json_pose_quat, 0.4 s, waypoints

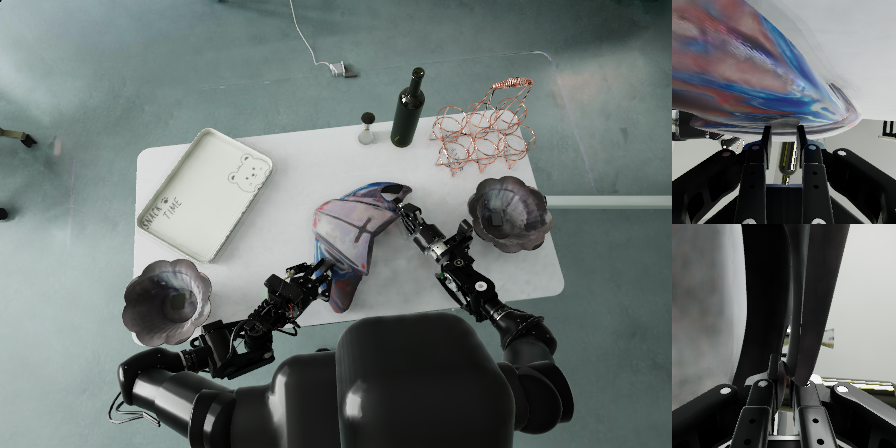R 478 -145 66, 86 47 -19, 19 6 98, 10. L 311 70 88, 66 -60 -45, 59 79 -16, 26. Camera 74 49 1166, 31 -1 -95, -8 -100 -1
{"right": {"position": [0.478, -0.145, 0.066], "rotation": [0.312, 0.405, 0.658, 0.552], "gripper": 0.010}, "left": {"position": [0.311, 0.070, 0.088], "rotation": [0.469, 0.230, 0.821, -0.231], "gripper": 0.026}}

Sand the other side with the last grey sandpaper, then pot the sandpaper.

{"right": {"position": [0.475, -0.148, 0.056], "rotation": [0.308, 0.410, 0.665, 0.543], "gripper": 0.000}, "left": {"position": [0.318, 0.085, 0.081], "rotation": [0.472, 0.185, 0.829, -0.235], "gripper": 0.000}}
